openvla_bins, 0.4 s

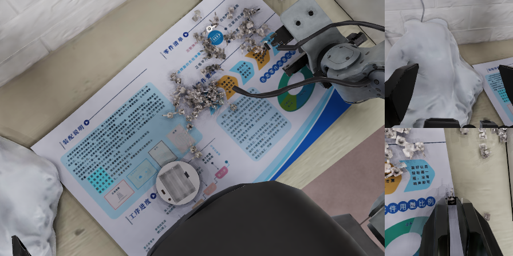R 173 -130 728, -14 -39 91, 80 -59 -13, 7. L -233 148 526, -40 -78 48, 91 -41 8, 82. Camera 717, 0 -19 -98

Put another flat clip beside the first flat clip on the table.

145 120 133 137 139 143 0 128 128 128 128 128 128 255
